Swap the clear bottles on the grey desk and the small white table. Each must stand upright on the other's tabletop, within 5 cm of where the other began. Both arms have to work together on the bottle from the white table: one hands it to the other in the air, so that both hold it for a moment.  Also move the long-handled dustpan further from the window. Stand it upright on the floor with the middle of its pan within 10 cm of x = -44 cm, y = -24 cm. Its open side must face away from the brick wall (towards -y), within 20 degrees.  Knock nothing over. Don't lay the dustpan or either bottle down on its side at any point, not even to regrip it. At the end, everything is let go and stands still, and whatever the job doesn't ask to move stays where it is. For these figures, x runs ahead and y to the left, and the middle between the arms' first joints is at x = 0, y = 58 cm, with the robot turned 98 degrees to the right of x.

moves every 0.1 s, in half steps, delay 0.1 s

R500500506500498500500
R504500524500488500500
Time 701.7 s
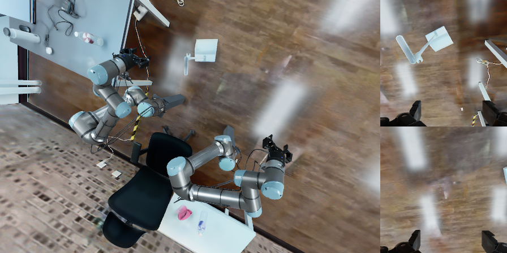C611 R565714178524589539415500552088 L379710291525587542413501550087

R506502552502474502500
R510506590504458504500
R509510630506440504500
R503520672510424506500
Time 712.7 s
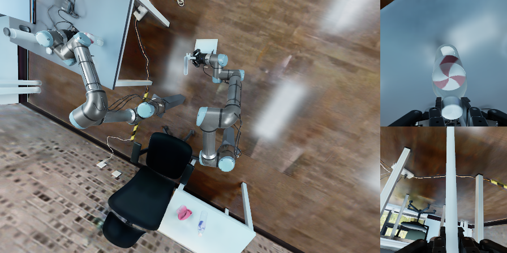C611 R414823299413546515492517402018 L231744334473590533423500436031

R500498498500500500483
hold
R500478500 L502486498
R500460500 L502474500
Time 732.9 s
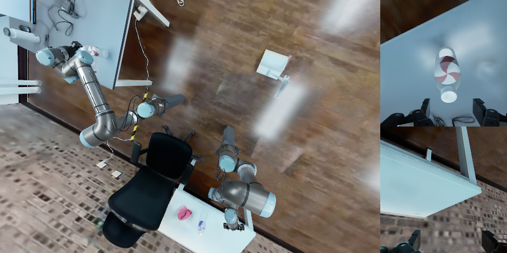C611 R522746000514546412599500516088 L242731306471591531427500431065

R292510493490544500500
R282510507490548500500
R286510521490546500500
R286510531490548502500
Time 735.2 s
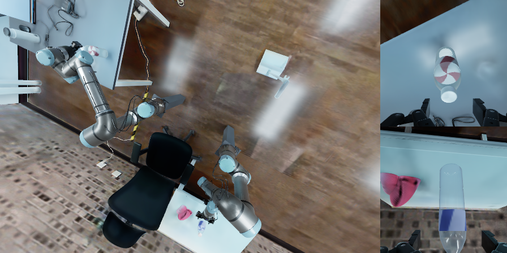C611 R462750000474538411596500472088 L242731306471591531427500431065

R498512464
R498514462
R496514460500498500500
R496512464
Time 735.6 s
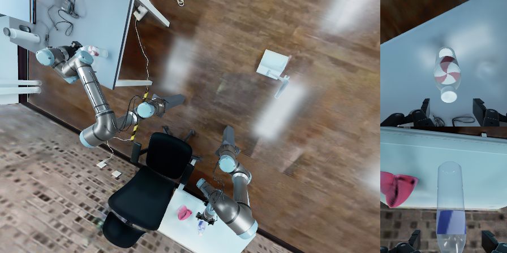C611 R462751000474538411596500472088 L242731306471591531427500431065

R496514462
R494516460
R494514466
R492516464
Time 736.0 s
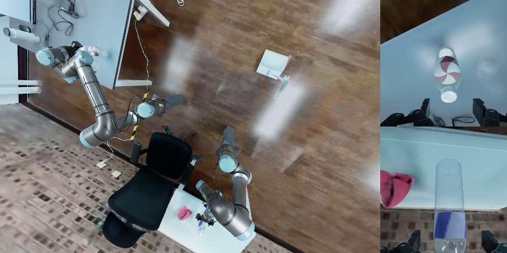C611 R462753000475538411596500473088 L242731306471591531427500431065

R490516462
R492514466
R490516464
R490516462
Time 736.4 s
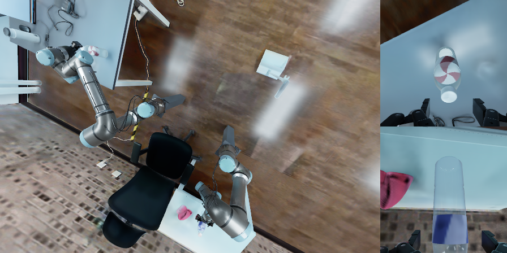C611 R461754000475538411596500473088 L242731306471591531427500431065

R490514466
R490516464
R490516462
R490516466
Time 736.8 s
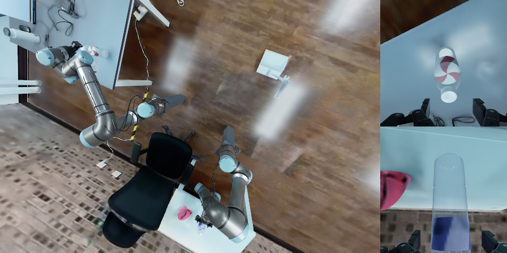C611 R459756000475538411596500473088 L242731306471591531427500431065

R490516464
R490518462
R492516466
R492514468
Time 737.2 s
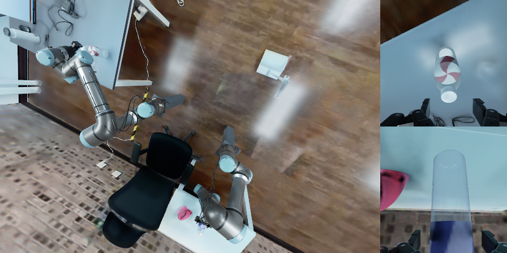C611 R458758000475538411596500473088 L242731306471591531427500431065

R492514470
R494510478500500500460
R496506486500500500460
R498502492500500500460
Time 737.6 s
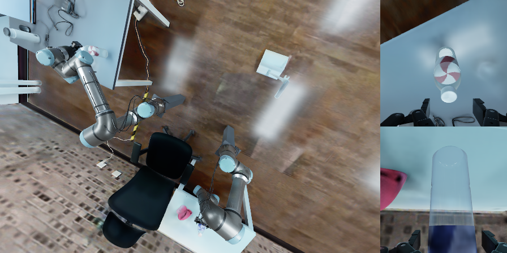C611 R457759000475537411596500473088 L242731306471591531427500431065

R498500496
R498500496500500500460
R500500498500500500460
R500500498500500500460
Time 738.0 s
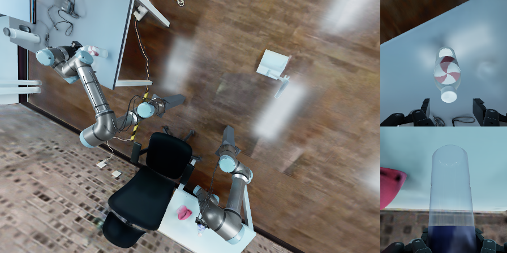C611 R457759000475537411596500473063 L242731306471591531427500431065

R500498498500500500460
R500480498
R500462498
R502422506
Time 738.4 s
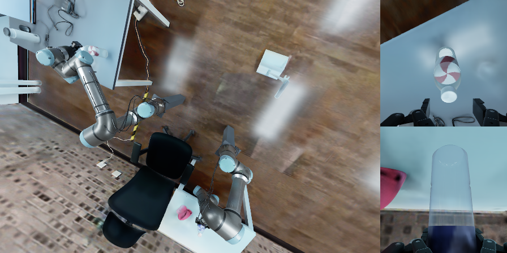C611 R457759000475538411596500473063 L242731306471591531427500431065

R504388512
R510368538
R518358562
R524360584
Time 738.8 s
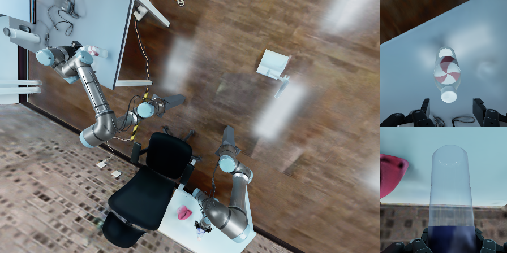C611 R458748000475538411596500473063 L242731306471591531427500431065

R528368600
R528388594
R524408582
R518438558
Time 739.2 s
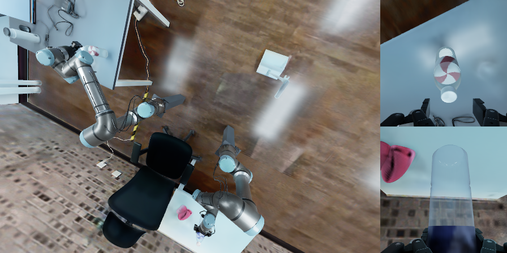C611 R460731000475537411596500473063 L242731306471591531427500431065

R512462538
R506480520
R504490510
R502496506
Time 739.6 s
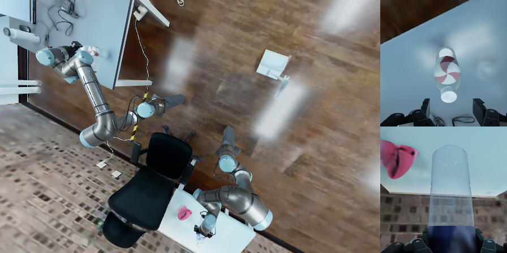C611 R462726000475537411596500473063 L242731306471591531427500431065

hold
hold
hold
hold
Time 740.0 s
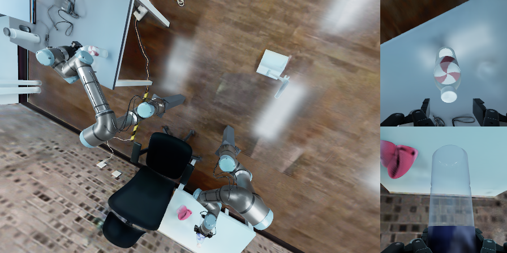C611 R462725000475537411596500473063 L242731306471591531427500431065

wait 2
R494500502
R474496510500504500490
R446490524500510500490
R412484544502518500490
R378478566502526500490
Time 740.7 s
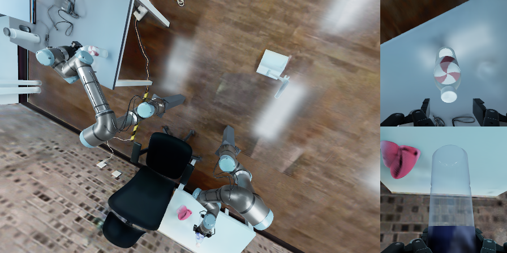C611 R459725000474537411596500471063 L242731306471591531427500431065

R346472591502532500490
R320466617502540500490
R299460647502546500490
R287456677502552500490
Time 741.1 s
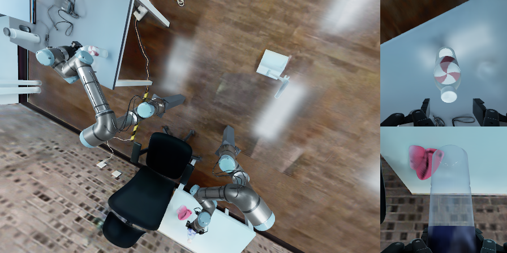C611 R442722000462538415591500459063 L242731306471591531427500431065

R335466643500540500490
R337464665500544500490
R339464689500548500490
R331458727500556498490
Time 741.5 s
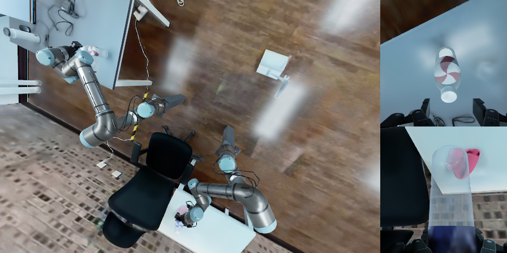C611 R419717000447538424582500443063 L242731306471591531427500431065

R369468685502546498490
R375466709500550498490
R387464730500554500490
R415472686500544500490
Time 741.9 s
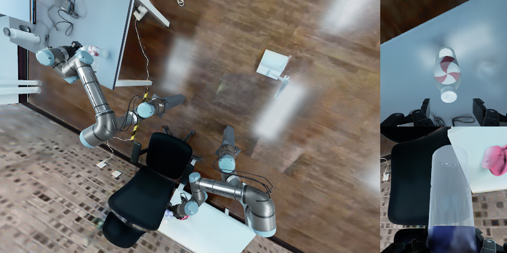C611 R401713020433539437568500427063 L242731306471591531427500431065

R419470712500550500490
R431468728500554500490
R439466756500560500490
R457474706500548500490
